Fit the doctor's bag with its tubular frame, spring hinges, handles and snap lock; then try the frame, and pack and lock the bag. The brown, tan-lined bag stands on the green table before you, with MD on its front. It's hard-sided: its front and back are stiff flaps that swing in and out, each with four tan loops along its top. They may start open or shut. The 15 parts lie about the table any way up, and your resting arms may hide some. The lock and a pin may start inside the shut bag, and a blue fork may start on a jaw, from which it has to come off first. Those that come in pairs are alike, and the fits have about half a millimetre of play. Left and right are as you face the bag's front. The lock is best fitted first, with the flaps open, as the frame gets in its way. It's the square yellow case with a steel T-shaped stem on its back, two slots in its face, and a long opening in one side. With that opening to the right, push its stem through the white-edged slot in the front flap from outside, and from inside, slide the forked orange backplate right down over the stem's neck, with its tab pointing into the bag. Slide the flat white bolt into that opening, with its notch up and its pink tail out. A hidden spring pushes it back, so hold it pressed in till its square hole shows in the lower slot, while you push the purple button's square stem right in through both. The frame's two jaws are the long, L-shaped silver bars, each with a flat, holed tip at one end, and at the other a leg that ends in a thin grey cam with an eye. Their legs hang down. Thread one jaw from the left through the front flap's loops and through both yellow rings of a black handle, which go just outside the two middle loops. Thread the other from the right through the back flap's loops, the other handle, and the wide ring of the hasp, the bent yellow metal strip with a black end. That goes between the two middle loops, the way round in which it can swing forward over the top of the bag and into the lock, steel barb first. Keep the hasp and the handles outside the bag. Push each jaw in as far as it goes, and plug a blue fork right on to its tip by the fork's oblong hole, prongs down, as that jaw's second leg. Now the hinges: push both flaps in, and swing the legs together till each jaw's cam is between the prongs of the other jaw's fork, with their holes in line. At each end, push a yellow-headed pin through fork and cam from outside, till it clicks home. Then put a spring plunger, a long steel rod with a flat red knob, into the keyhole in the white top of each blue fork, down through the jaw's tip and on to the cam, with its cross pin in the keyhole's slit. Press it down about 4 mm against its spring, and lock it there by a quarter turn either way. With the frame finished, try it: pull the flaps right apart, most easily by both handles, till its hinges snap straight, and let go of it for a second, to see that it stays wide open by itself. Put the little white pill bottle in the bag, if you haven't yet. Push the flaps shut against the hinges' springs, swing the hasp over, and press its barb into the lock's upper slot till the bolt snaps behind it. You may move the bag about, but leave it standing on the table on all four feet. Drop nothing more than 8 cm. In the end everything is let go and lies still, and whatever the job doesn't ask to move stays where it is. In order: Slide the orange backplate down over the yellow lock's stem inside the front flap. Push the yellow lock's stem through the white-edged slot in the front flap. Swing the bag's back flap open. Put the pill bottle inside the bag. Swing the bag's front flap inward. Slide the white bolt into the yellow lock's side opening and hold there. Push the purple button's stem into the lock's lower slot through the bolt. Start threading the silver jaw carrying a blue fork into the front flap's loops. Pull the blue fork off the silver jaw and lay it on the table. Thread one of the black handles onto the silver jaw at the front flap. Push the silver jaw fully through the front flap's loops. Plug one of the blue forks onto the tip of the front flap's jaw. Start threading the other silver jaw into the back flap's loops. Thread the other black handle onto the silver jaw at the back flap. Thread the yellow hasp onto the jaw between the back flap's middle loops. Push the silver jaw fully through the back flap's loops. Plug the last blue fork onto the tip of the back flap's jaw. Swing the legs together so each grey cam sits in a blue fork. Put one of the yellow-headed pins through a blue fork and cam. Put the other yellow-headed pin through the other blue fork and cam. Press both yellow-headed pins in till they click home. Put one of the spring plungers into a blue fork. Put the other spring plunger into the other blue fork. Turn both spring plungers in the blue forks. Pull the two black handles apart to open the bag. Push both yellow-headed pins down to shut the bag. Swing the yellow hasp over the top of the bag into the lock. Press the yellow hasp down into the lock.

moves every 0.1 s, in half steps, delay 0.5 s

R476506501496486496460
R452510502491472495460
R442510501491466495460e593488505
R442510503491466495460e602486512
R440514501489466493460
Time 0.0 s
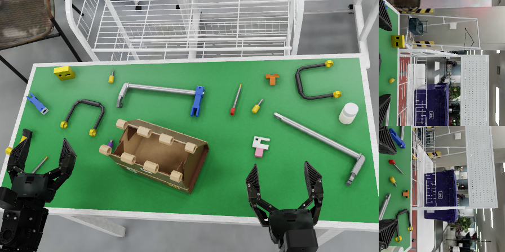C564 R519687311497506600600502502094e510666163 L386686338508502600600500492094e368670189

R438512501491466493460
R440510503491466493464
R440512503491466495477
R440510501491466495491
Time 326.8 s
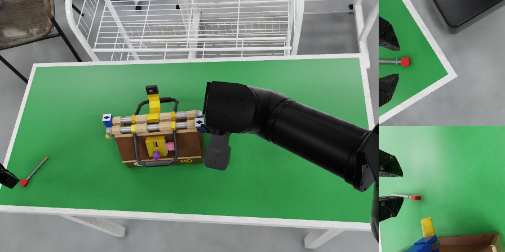C564 R499707351514589542404503527029e547618268 L351708313498600499421500561040e326611256

R494500505
hold
hold
hold
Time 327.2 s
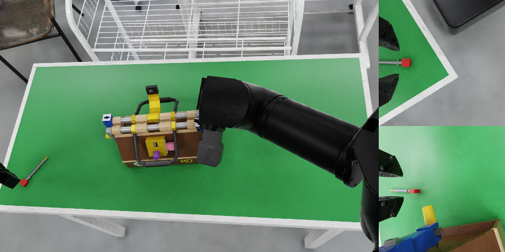C564 R496707352514590541405501530029e545619270 L351708313499600499421500561040e326610256

hold
hold
R500518502 L500516500
R500532504 L500532498
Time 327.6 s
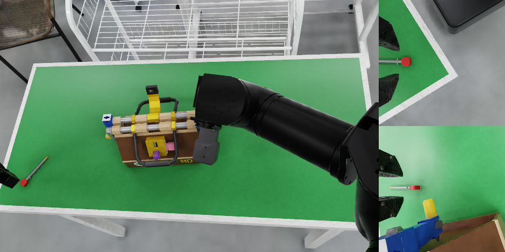C564 R496707353514590541405501530029e543620270 L351708314499600499421500561040e326610256

R500530502500502500500 L497530494
R502526502 L497526494
R500522504 L498524498
R502522502 L498522496
R502520502 L498518498
R502518502 L498516498
R502512500 L498512496
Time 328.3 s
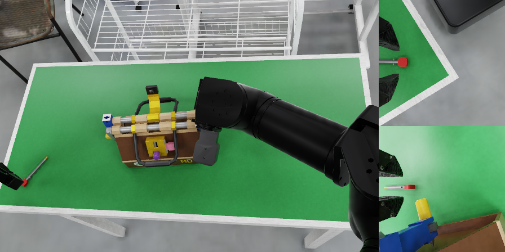C564 R495712354514590541405500532029e542622271 L352713314499600499421500561040e326611257

R502512500 L498512496498502502500e503494508
R502514502 L498514498e505494509
R502514500 L498510500
R502508500 L498506500
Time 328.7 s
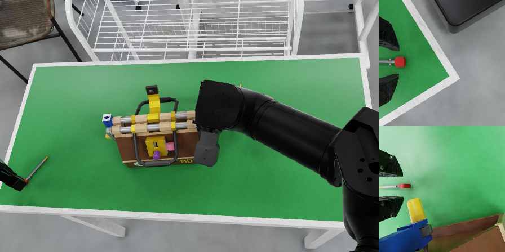C564 R495715354514590541405500532029e541623271 L352717314499600499421500561040e327612257

R500504500
R500502500498498500471 L500500498500500500460
R500502500498498500471 L500500498500500500460
R502500500500500500478 L500500498500500500469
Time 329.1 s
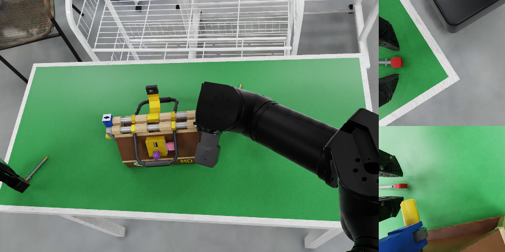C564 R496718355514590540405500532029e540624271 L351719313498600498421499562040e327612258

R500500498500500500493 L498500498500500500484
R500502498500500500493 L498500498500500500484
R502502500500500500493 L500500498500500500484
hold
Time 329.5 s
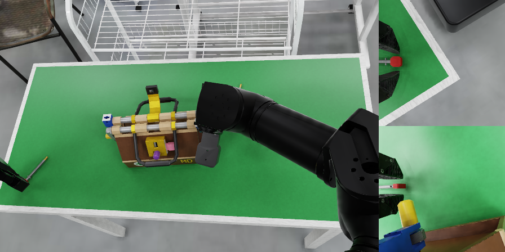C564 R496718355514591540405500532007e539624271 L351719313498600498421499562017e327612259

hold
hold
hold
R501470494 L500468500
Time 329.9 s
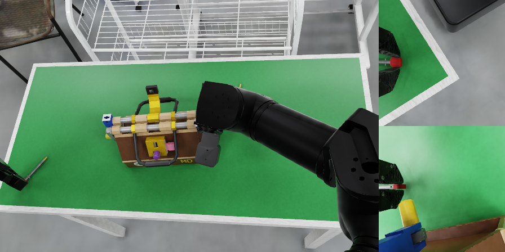C564 R496718355513591540405500532007e540623271 L351719313498600499421499562017e327611258

R499440490500498498493 L500436502
R488418487497500508493 L515422508497496488490
R482416480494506517493 L527428507492494479490
R488432481488512521493 L527450507489494473490
R482450482485514528493 L531468507486494467490
R488460485485518528493 L530480503484492466490
R492460485485518528493 L532482502484492468490
R488460485483518530493 L532482502484492468490
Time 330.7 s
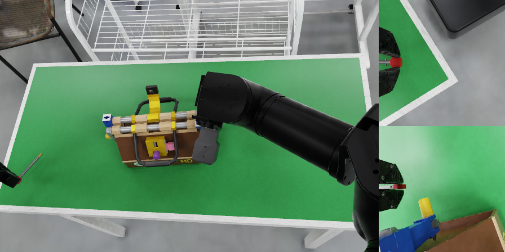C564 R495705351510593536406497534007e544619270 L354707312506600494420508560017e326608257

R492462485483518528493 L533482504484492466490
R490462483483518528493 L533482504482490468490
R490462481483518528493e516512484 L532484500480490468490
R490462485483518528493e516514482 L536482498482488468490
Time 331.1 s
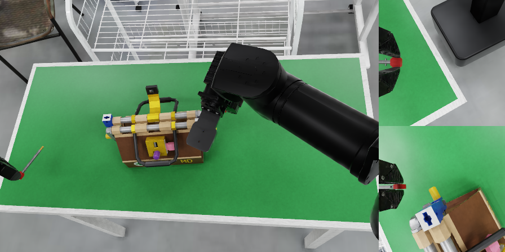C564 R492698347496596526412484544007e549617267 L361701313528595485423531555017e327607258

R488464483483518530493 L534484498482486470490
R490460485483518530493 L536484498480488470490
R490460483483518528493 L536484498480488470490
R490456483485518528493 L536484496480486470490
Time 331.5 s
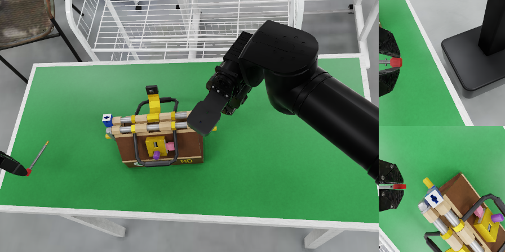C564 R489689342476596514425473560007e553617264 L370696313554580475432559544017e329608262

R490454481483518528493 L536484498480486468490
R488452481483518528493 L538484500478486470490
R486452482483516528493 L538486502479486472490
R488454481483516530493 L543484503479484472490
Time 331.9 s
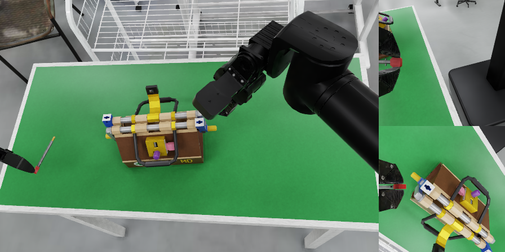C564 R486681339457590506440466573008e556618260 L378692312573562471445579529017e333611266

R488458483483518530493 L545484505477482472490
R490464481483518528493 L547482509477482472490
R488464479485516528493 L548482511477482474490
R488468481483516528493 L548482511477482474490
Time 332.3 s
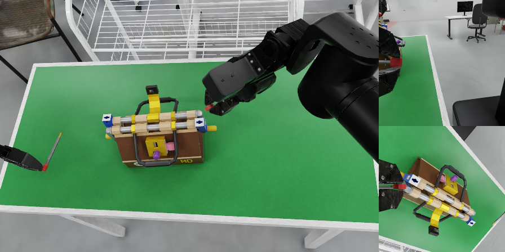C564 R484671335439580502458466584008e560619256 L387687312588539472463592512017e336616269

R488470481483518528493 L548482511477484472490
R488474479483518528493e518520466 L544482511475482473490
R487476477483516528493e516520464 L538482514475482475490
R488500487488512521493 L526484517475482479490
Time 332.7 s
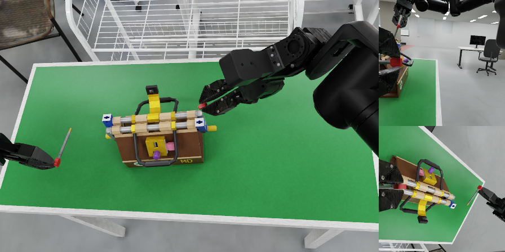C564 R482664332426567502474469591008e564620251 L396684314596519478479598495017e340621272

R494526497493506513493 L522484520473482479490
R496522498497502506493 L513484525473480479490
R498510500 L509484525473480479490
L505484526472480481490
